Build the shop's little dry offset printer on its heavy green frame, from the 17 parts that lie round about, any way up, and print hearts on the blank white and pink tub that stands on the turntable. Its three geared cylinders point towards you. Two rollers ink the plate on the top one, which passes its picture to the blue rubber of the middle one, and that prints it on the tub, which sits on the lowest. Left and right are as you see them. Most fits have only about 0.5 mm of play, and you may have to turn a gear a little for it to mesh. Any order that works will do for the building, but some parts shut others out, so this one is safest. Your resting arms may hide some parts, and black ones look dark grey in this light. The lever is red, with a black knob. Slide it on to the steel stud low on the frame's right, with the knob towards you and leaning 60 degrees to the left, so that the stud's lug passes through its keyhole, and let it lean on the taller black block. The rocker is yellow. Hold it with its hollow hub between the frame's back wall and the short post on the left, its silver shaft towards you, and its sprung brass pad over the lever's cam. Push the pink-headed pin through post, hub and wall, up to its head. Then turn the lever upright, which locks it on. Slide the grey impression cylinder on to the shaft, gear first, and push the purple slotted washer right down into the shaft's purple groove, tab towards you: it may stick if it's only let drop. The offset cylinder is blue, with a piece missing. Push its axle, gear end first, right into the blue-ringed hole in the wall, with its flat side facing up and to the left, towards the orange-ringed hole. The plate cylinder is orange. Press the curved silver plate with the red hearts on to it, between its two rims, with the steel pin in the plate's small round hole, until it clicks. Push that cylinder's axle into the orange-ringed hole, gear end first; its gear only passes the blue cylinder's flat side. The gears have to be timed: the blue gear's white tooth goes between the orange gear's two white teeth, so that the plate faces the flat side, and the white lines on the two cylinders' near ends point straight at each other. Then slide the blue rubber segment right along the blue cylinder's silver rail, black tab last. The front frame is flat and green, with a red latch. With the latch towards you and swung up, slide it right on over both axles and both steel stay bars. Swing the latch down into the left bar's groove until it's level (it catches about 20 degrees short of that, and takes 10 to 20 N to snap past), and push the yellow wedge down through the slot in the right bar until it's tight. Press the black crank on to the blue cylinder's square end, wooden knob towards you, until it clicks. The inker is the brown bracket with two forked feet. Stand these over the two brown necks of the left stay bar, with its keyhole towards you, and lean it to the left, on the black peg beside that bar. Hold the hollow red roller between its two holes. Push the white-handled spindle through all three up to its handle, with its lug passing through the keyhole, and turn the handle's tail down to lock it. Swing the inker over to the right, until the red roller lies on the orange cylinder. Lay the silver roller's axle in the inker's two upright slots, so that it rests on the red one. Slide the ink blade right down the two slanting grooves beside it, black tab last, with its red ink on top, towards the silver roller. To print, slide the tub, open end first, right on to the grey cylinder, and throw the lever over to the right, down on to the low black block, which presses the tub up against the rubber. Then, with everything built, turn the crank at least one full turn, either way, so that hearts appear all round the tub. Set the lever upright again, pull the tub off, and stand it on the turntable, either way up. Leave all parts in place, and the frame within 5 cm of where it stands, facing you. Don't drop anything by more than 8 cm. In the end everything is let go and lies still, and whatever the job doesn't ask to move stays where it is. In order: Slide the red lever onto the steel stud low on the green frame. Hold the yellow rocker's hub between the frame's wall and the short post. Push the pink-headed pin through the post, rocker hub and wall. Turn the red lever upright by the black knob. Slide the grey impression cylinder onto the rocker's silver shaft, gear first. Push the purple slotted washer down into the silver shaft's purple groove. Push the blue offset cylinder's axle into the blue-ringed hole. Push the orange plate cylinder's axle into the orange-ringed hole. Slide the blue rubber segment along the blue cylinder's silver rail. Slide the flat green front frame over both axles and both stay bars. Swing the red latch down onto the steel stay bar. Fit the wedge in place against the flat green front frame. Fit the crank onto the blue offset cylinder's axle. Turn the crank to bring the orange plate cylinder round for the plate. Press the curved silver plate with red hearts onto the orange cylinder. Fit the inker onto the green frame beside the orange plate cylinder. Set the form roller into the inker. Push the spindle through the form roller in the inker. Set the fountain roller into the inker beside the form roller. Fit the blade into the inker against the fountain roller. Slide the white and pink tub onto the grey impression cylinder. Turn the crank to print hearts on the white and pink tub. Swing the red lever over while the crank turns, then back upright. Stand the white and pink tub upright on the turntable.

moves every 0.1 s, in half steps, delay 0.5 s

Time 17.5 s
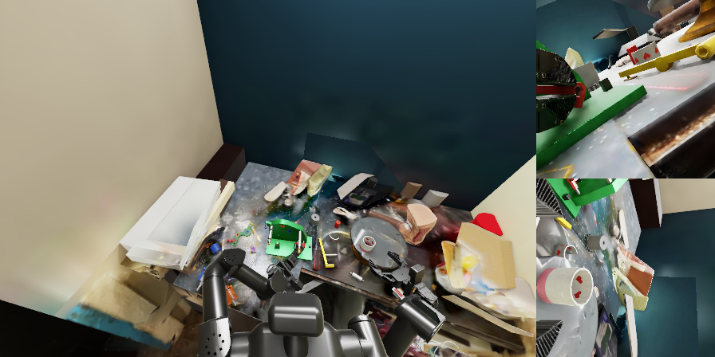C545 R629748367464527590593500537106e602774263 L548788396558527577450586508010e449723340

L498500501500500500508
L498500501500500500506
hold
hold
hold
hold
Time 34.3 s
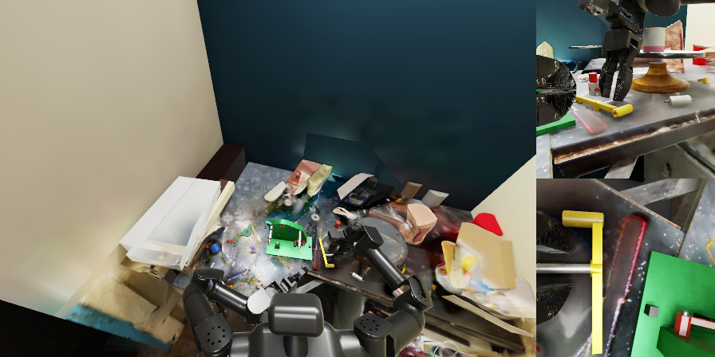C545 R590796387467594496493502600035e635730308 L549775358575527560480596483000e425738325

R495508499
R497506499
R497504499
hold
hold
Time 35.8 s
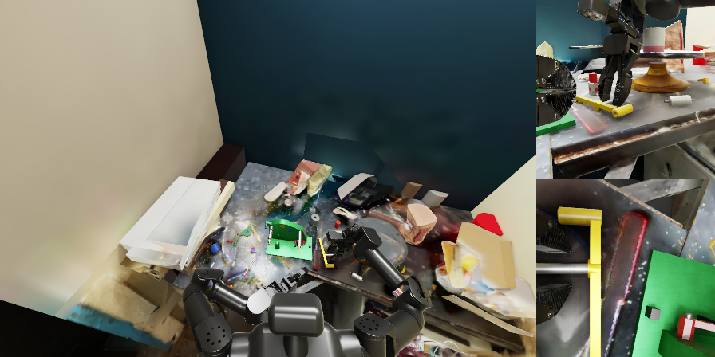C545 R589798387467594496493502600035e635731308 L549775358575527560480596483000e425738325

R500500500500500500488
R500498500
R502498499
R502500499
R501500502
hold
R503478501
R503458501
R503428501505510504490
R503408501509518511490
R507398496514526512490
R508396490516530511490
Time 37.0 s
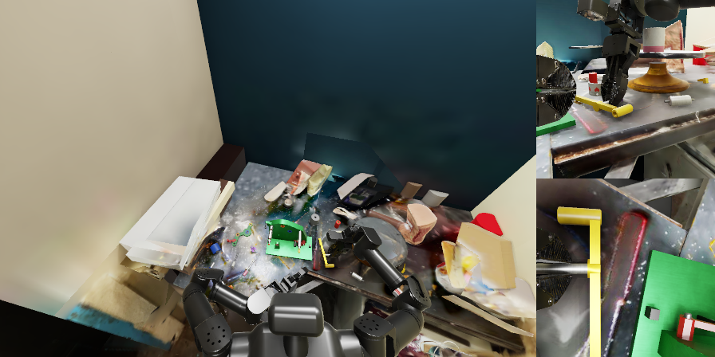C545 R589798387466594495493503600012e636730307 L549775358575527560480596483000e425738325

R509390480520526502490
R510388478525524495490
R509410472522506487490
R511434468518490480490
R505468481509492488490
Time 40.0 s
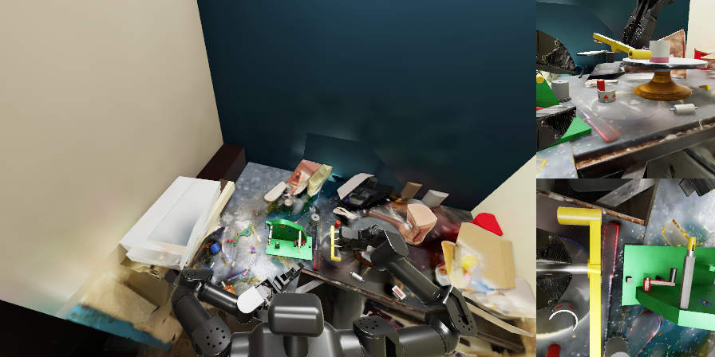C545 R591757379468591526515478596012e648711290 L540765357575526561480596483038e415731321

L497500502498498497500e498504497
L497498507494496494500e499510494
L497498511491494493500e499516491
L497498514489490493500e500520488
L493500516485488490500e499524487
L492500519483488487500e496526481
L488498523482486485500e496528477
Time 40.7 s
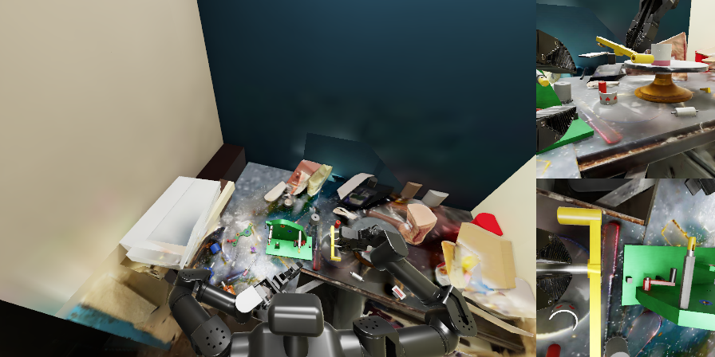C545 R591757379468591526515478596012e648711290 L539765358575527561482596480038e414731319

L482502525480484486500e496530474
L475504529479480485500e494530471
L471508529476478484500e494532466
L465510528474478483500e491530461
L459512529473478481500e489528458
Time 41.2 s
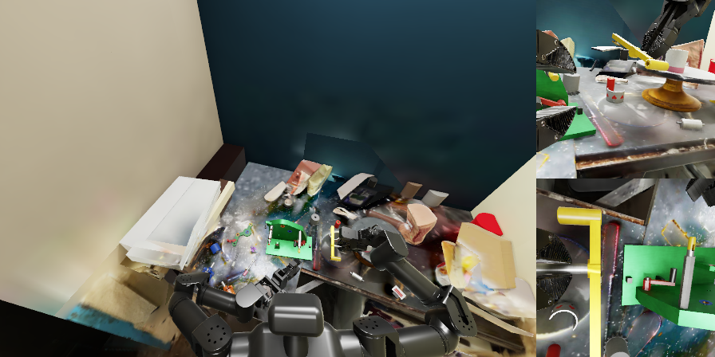C545 R591757379468591526515478596012e648711290 L538765362571529564493594466038e413736315

L452514529473476481500e487526454
L447518525473476481500e487526452
L441522521471474482500e485522448
L434526518472474484500e485520448
L430526516472474484500e483516445
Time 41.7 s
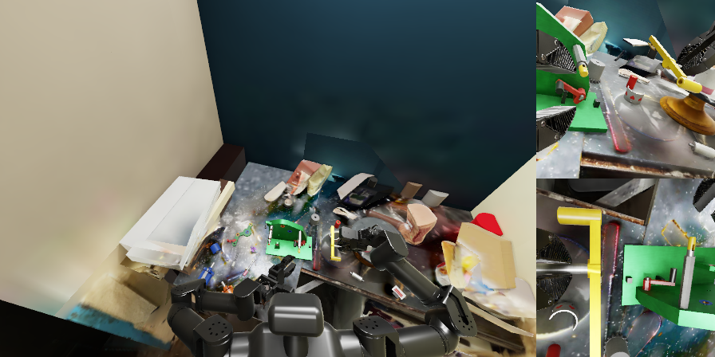C545 R591757379468591526515478596012e648711290 L530769368564535569514583445038e411743307

L426530509472474484500e482512443
L422528507473474486500e482508443
L421528501473474486500e482504443
L418528495474474488500e482498443
L418526491475474489500e482494443
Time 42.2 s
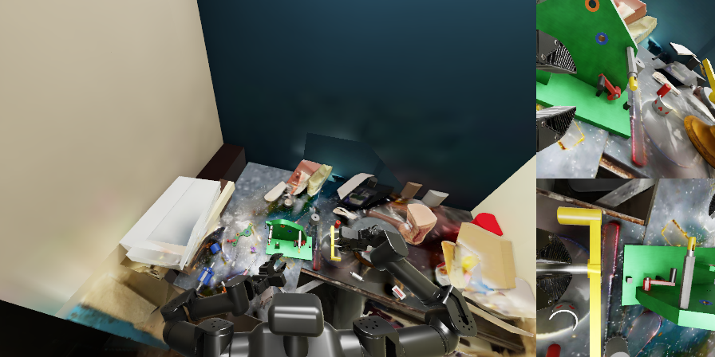C545 R591757379468591526515478596012e648711290 L516775372555545571538562431038e408748295

L419524485475476489500e482490446
L421520482478478490500e482486446
L425516480479478492500e483482447
L429512475480480493500e484480454
L432510476483480494500e484476454
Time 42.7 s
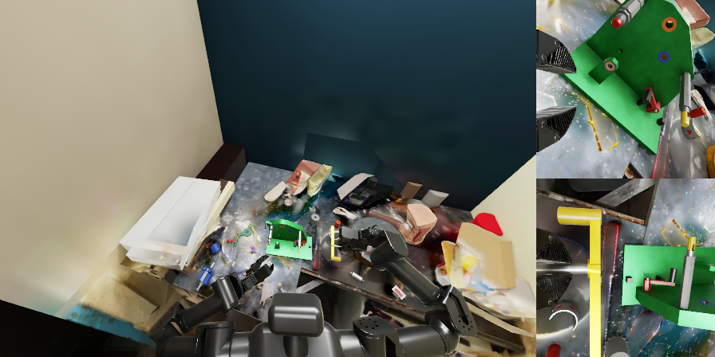C545 R591757379468591526515478596012e648711290 L497782371546556569560537430038e403749281

L438506474484482496500e484474458
L446502472484486496500e486474462
L447500473486486497500e487472463
L452498475488488496500e487472466
L461496474489490497500e488474472
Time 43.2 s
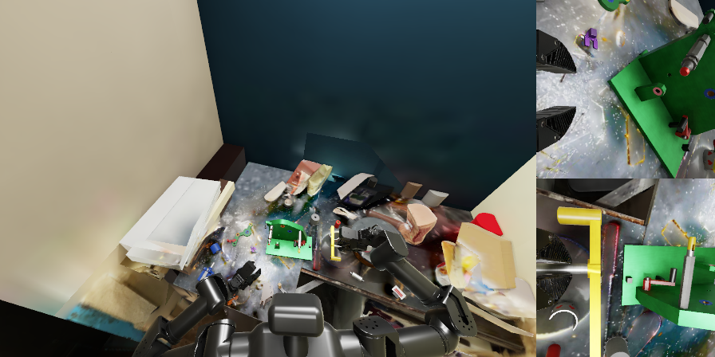C545 R591757379468591526515478596012e648711290 L480786364539565565575518436038e399745268

L468494477490490499500e490476480
L473494479490492499500e492478484
L477494481492494498500e492480484
L477494486495496499500e494482485
L484496489496496500500e496486489
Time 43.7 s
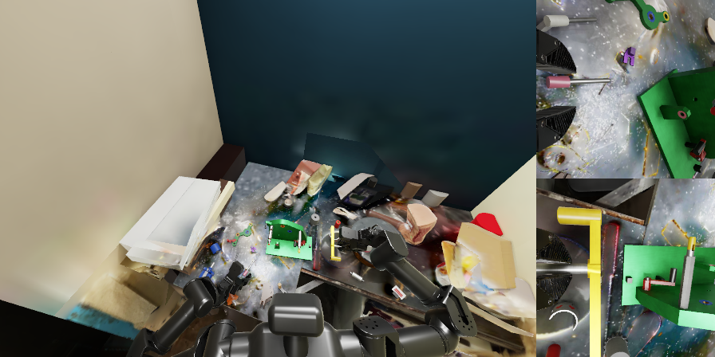C545 R591757379468591526515478596012e648711290 L469786357536572560582506443038e396738260

L490498492e497490495
L492500495e498494497
L498500497e499496498
hold
hold
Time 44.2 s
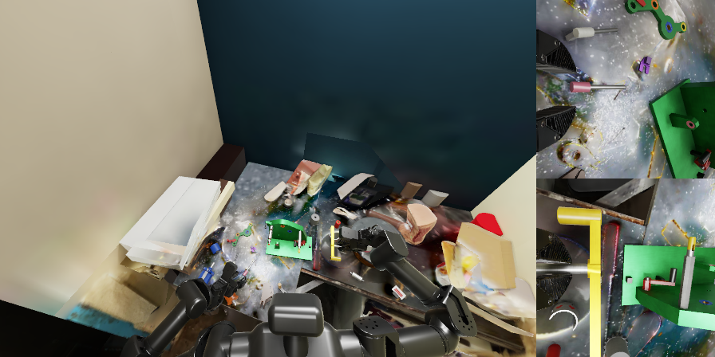C545 R591757379468591526515478596012e648711290 L464784352534575557585501448038e394734256

hold
hold
L503510505
L505518513
L505520516
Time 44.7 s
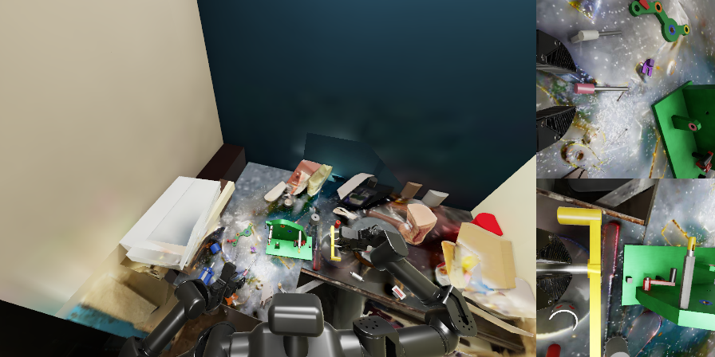C545 R591757379468591526515478596012e648711290 L463784352534575557585501448038e394733256

L504518514
L502512508
L502510508501500502500
L502512511
L502514511
L502512511
L502510511
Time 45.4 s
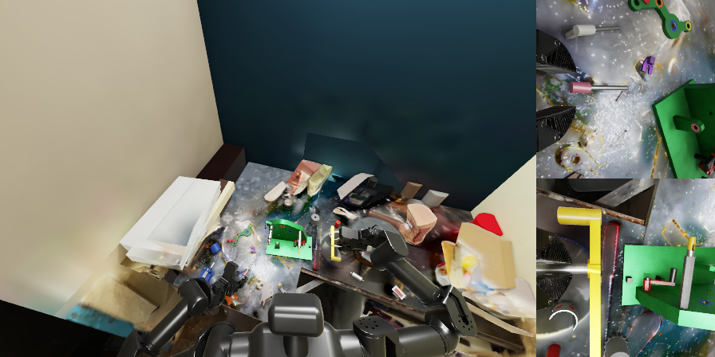C545 R591757379468591526515478596012e648711290 L465788354534575556585501448038e393732259

L502510511
L501508509
L501508509
L500506507
L500506507
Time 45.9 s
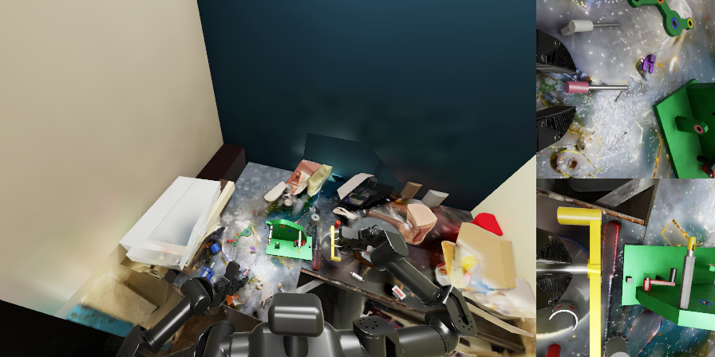C545 R591757379468591526515478596012e648711290 L466791356534575557585501447038e392731261

L498506508
L498506508
L500506507
L501504506
L500504507
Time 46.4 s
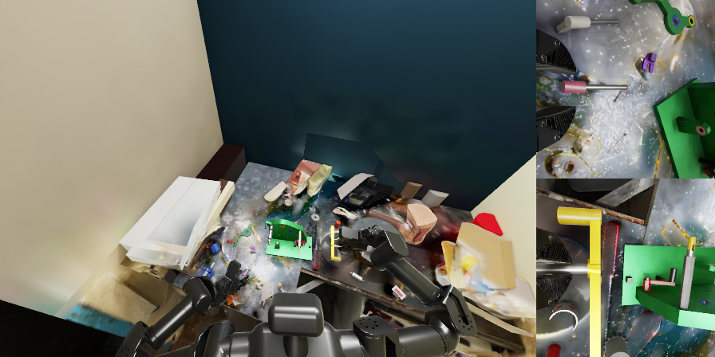C545 R591757379468591526515478596012e648711290 L467793358534575557585501447038e392731264

L500506507
L500506507503500501500
L499504505
L502506503
L502508503
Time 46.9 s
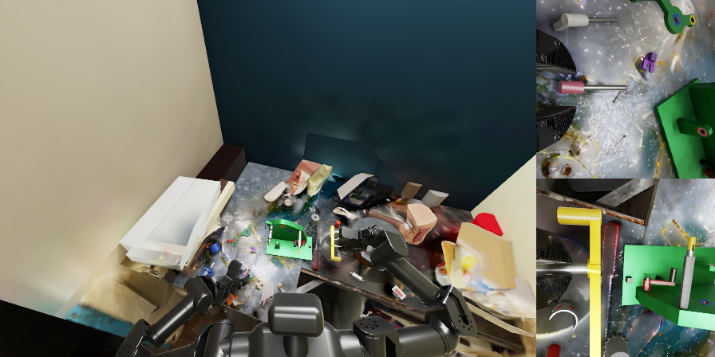C545 R591757379468591526515478596012e648711290 L468794359534575557585501447038e392731265

L500504504
L498500504
hold
hold
hold
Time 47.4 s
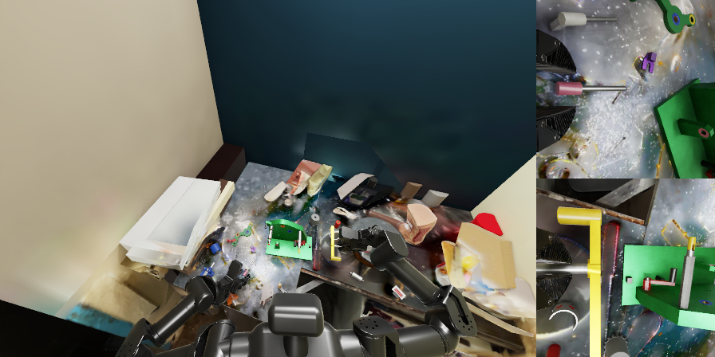C545 R591757379468591526515478596012e648711290 L468795360534575557585502447038e392732266

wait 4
L500500500500500500462
L500500500500500500462
L500500500500500500473
L500500500500500500485
L500500500500500500485
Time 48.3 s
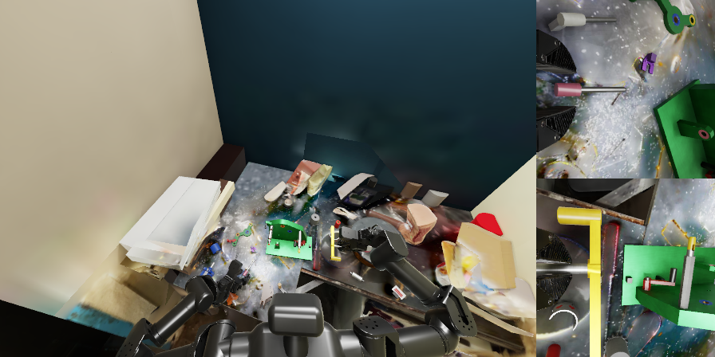C545 R591757379468591526515478596012e648711290 L468795360534575558585502447038e392732266

L500500500500500500485
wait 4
L500486500
L500470500
L495452499
L491442496
L478432490
L469424483
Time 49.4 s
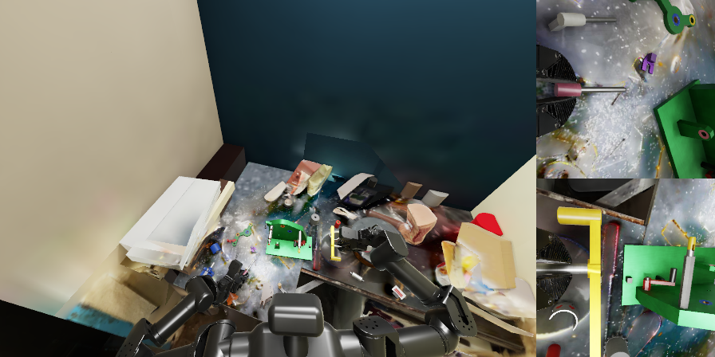C545 R591757379468591526515478596012e648711290 L468795360534575557585502448016e392731266

L479450492
L492480502
hold
L502502496
L502500496
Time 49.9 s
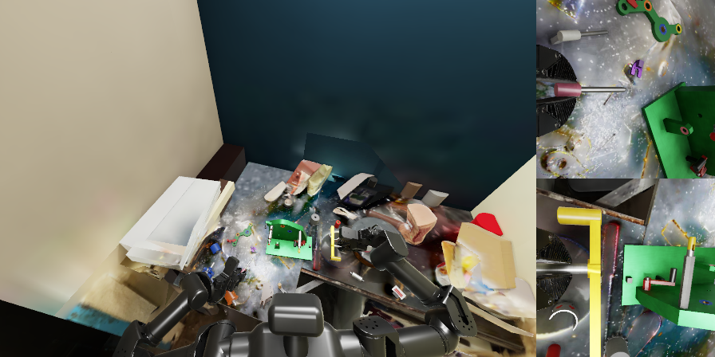C545 R591757379468591526515478596012e648711290 L464780357534575557585501447016e391729264

hold
hold
hold
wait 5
Le499498498
L498502501500500496490e500498488
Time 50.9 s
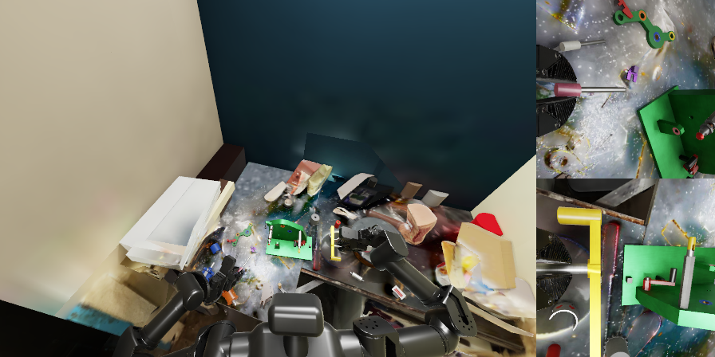C545 R591757379468591526515478596012e648711290 L463778357534575558585502447016e391729261

L494502501500500488490e502498473
L484502500501498486490e505498457
L473502498499496487490e505492450
L463502492500498488490e506484443
L451500488501498490490e508474435
L442502477499500494490e510464431
L435504469500504500490e510456436
L434502463499508505490e511448440
L438504455495510508490e511442449
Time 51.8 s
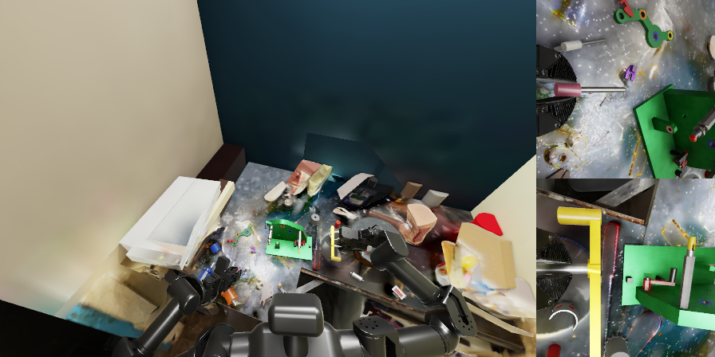C545 R591757379468591526515478596012e648711290 L459777357542570558584493447016e392726252

L444502457494510510490e510442459
L451502457494510510490e508448467
L463500466495508508490e507458477
L475502478496504505490e504474488
L488502491e501488497
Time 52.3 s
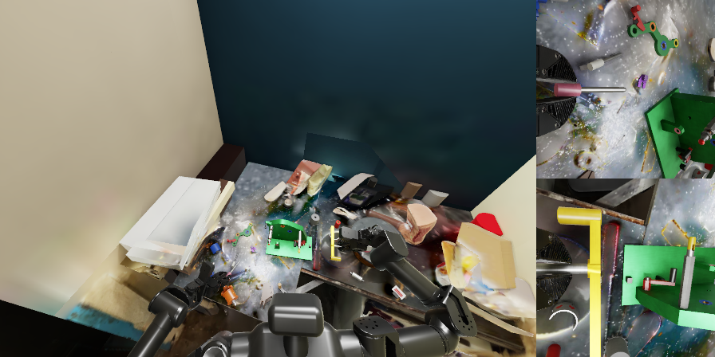C545 R591757379468591526515478596012e648711290 L445776349546570555580493441016e395717237

L495502499
hold
hold
hold
R497500499e500500500
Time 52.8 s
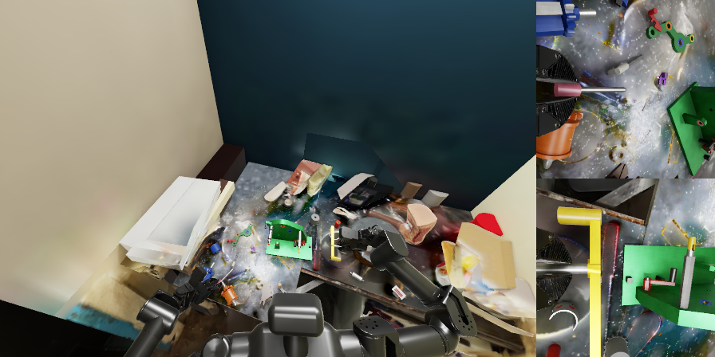C545 R591757379468591526515478596012e648711290 L438777342546574549577495436016e396707231

R487504498499498503490e498502501
R472508496500498507490e499504503
R457510495501498513490e499506503
R447512492500498516490e498508504
R437514491500498519490e497510507
R426514489497498523490e495512508
R419514481495500524490e495514508
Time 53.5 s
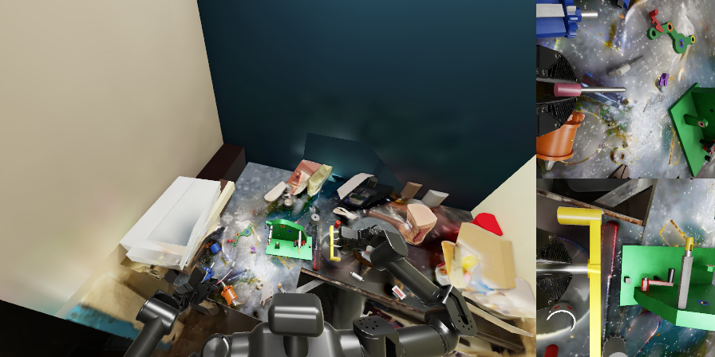C545 R589757379465590526515478596012e648711290 L438777342545574549577495437016e397707231

R414512477497502525490e495514508
R410510474495502526490e495516508
R410506470491504528490e495516508
R408504467490506529490e495518508
R411502460487508529490e495518508
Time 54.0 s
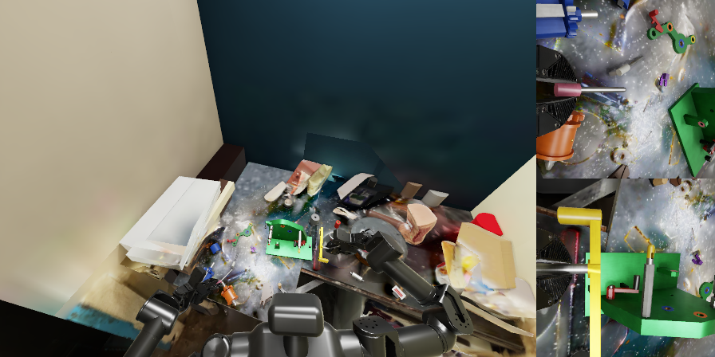C545 R571760377449582525519482597012e647714291 L438777342545574549577495437016e397707231

R415504455483510526490e492520507
R420502452481512523490e492520507
R425502449480512521490e492520507
R433500447477514521490e493520504
R438502444475514517490e493522504
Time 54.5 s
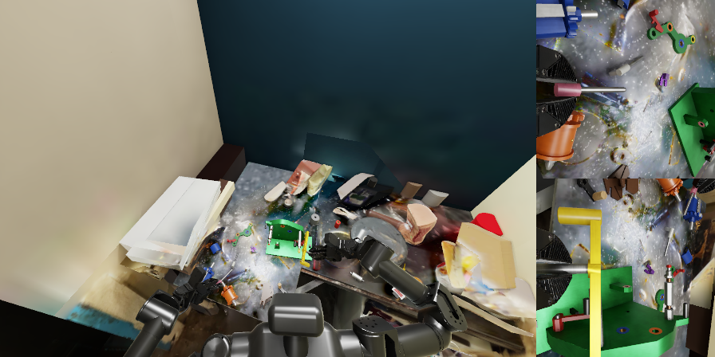C545 R548760370430567523528496596012e646718293 L438777342545574549577495437016e397707231

R446502441473512514490e491520505
R452504440471512510490e491520505
R461506439472512507490e493520504
R467506436473508505490e494518501
R472506438473506502490e492518502
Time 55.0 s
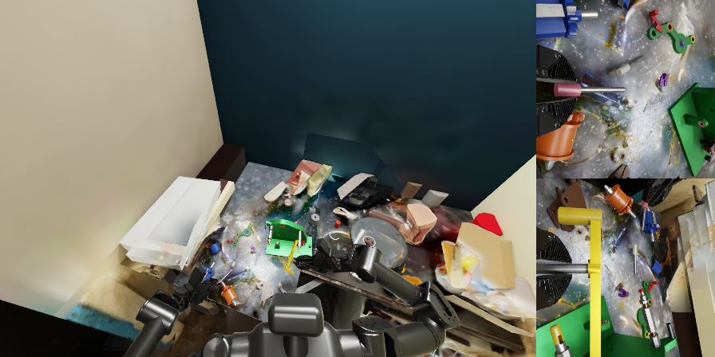C545 R529760358421557522540520589012e644723294 L438777342545574549577495437016e397707231

R477506439474506499490e492516502
R483506440476504498490e494514501
R487504443478502499490e495514499
R491504450480502498490e495512499
R493502457485502498490e496510500
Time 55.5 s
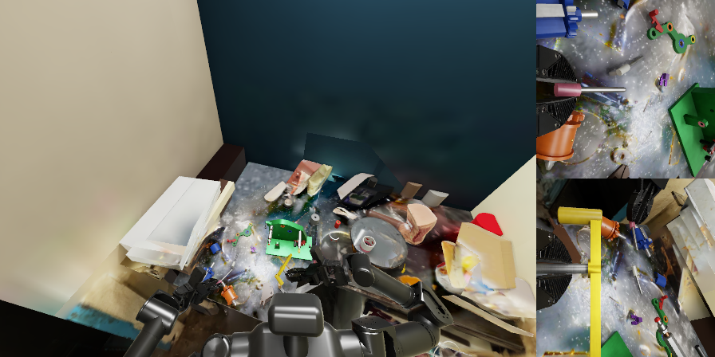C545 R520761343420557516547544577012e643727296 L438777342545574549577495437016e397707231

R496502465487500498490e496508500
R497502472489500497490e497506502
R498502485e498504501
R497500490e498502501
R499500494
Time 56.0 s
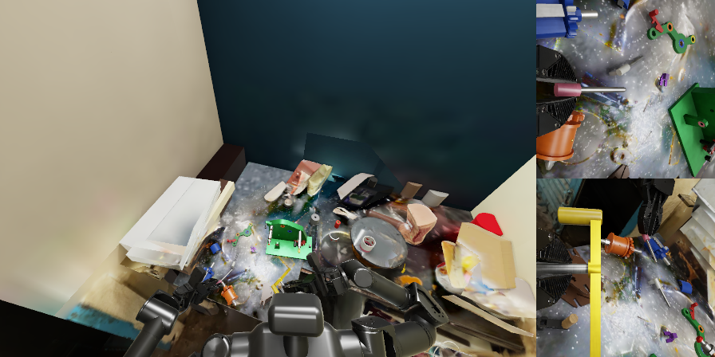C545 R517762330421561508550556565012e641730296 L438777342545574549577495437016e397707231

R500500496
hold
hold
hold
R498498504e498502504
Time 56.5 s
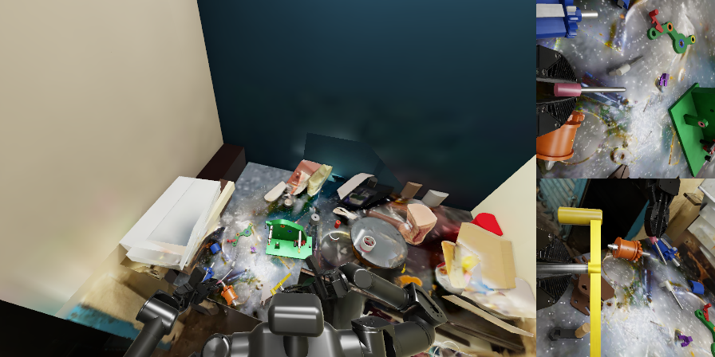C545 R517762326422563505551558563012e641731296 L438777342545574549577495437016e397707231

R488494519497506502490e492504514
R476490542495514503490e486506527
R468486559492518502490e478506541
R463488571488520500490e470504555
R461494579486524497490e463498566
R463506583485526490490e458488574
R467520581484526481490e450474581
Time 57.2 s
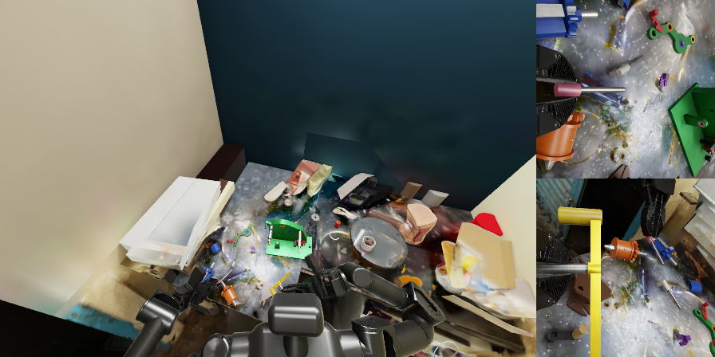C545 R514761330422562507554561559012e639732300 L438777342545574549577495437016e397707231

R477534579484528473490e446460586
R492546577483528464490e444448582
R512552574486530457490e441436577
R531552572490530452490e444428566
R553546569494530450490e447422555
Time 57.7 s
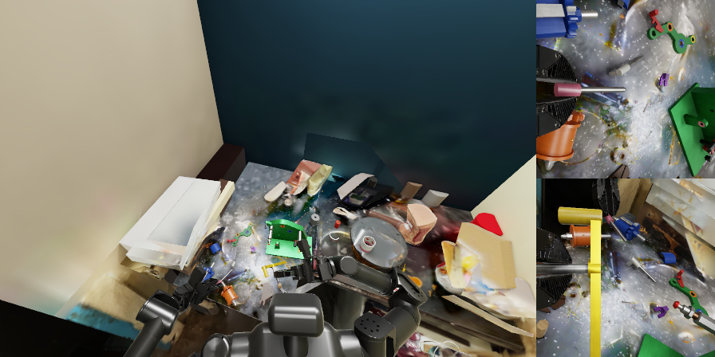C545 R506761350429568516569563536012e630729315 L438777342545574549577495437016e397707231

R566534568496532451490e449422544
R573522564500530453490e455426534
R570510554502526461490e463436524
R558502542503520470490e473452514
R536498525503512482490e484470508
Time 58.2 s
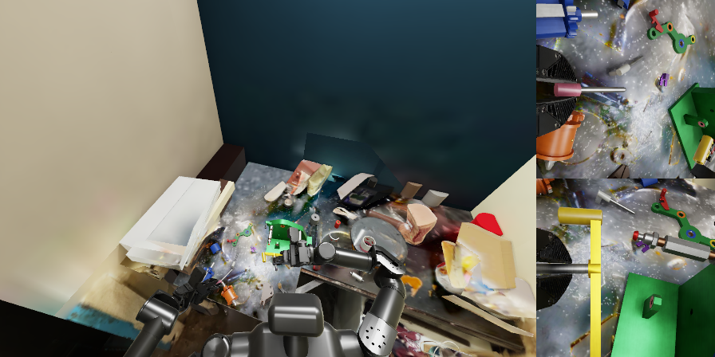C545 R511774368465591521594535505012e617716332 L438777342545574549577495437016e397707231

R515498510500506493490e493488504
R505498504
R502500503
hold
hold
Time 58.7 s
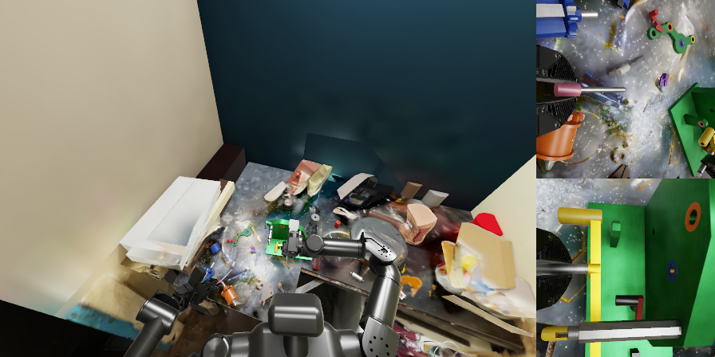C545 R525777380498597525599506485012e608702338 L438777342545574549577495437016e397707231

hold
R503500512
R504500523
R503498521
R503498521
R503500524
R505500527
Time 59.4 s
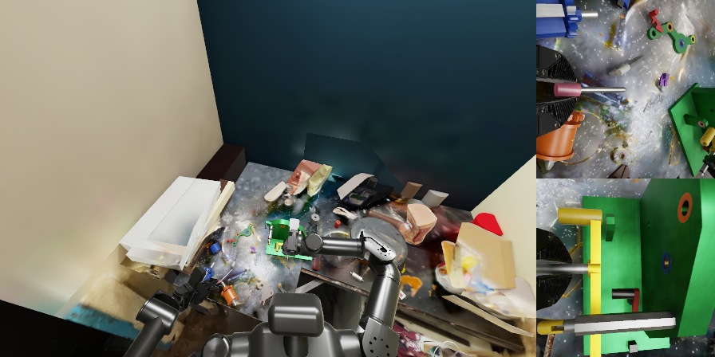C545 R526777381500597524599504484012e608701339 L438777342545574549577495437016e397707231

R503500524e492486502
R503500521e492486502
R504500514
R503502512
R501502513
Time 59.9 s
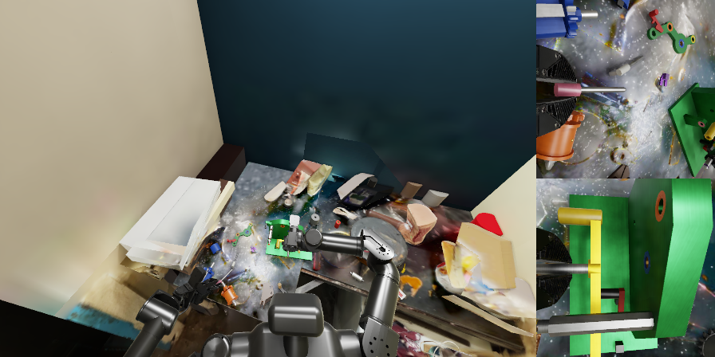C545 R527777387500597524599504484012e606701339 L438777342545574549577495437016e397707231

R502502515
R501502513
R503504512
R502504511
R502504511
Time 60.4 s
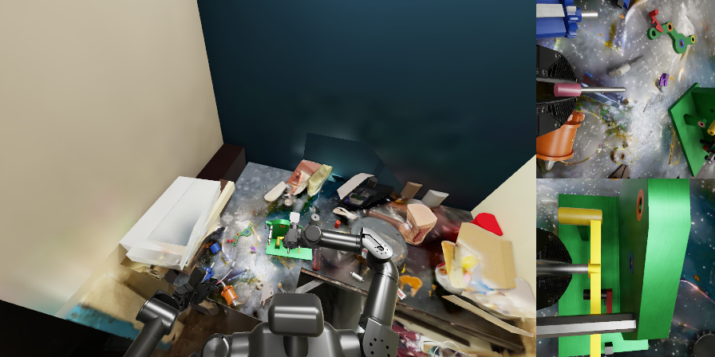C545 R528777391500597524599504484012e605699340 L438777342545574549577495437016e397707231

R501502509
R502504508
R502504508
R501504509
R501504509
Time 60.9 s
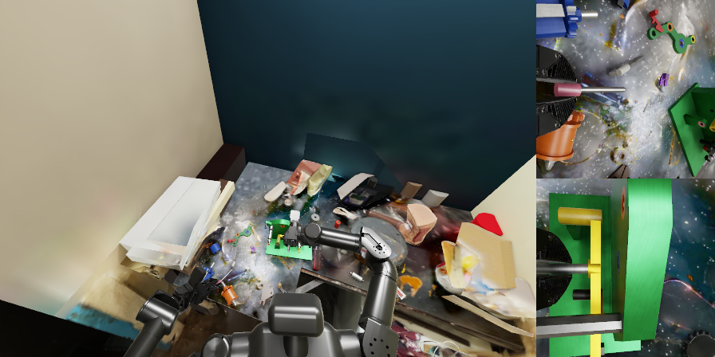C545 R528777394500597524599505484012e604699340 L438777342545574549577495437016e397707231

R501504509
R503504510
R502504511
R502504508
R500502504
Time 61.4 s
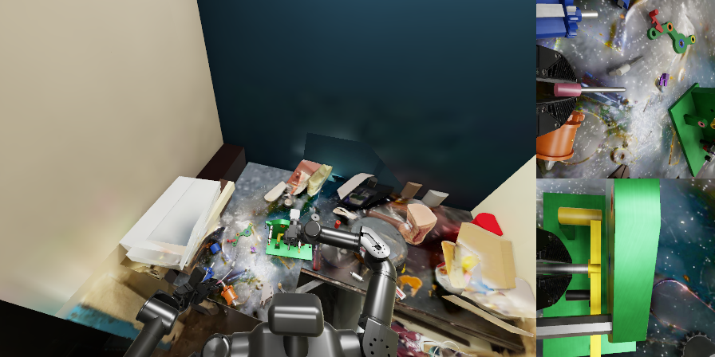C545 R528778396499597524599505484012e603699341 L438777342545574549577495437016e397707231

R502500503
R502500503
R502500503
R502500503
R502502503
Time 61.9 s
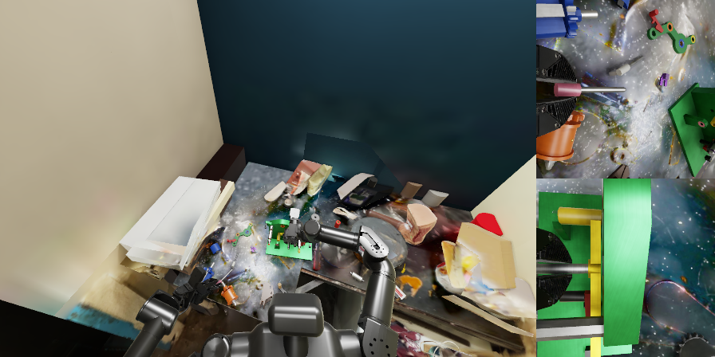C545 R528778397499597524599504484012e602699341 L438777342545574549577495437016e397708231

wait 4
L501500502e499502503
L504500507501496497490e500508500
L506502515504492495490e502518499
L509504523507488491490e503528498
L515504528509484488490e505536497
L518504534510480485490e508544498
L523504538510480482490e509552499
L527504542510478482490e510560506
L534506545508476479490e512564509
L542504547507476477490e514568515
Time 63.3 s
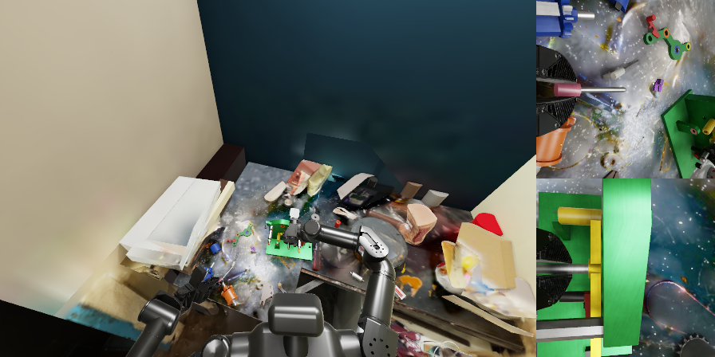C545 R528778397499597524599505484012e602700341 L439778346545570556582493443016e397713231

L549504547506476475490e515572521
L559504548503478475490e517574529
L567504546502480476490e519574535
L577502543500482477490e520570542
L585502538497486476490e522568548
